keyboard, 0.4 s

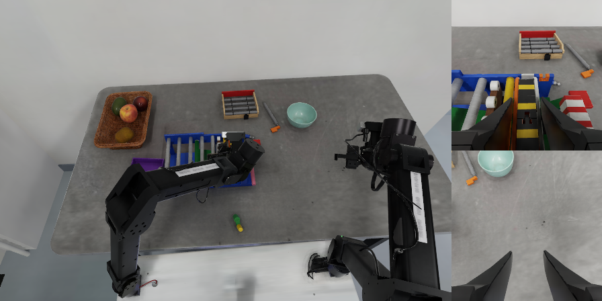R 366 634 404, 6 83 56, 99 0 -11, 36. L 15 719 518, -6 49 87, 100 1 6, 30. Camera 865, -1 82 57, 100 1 0

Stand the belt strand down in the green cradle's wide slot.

L> d1 f6 x30
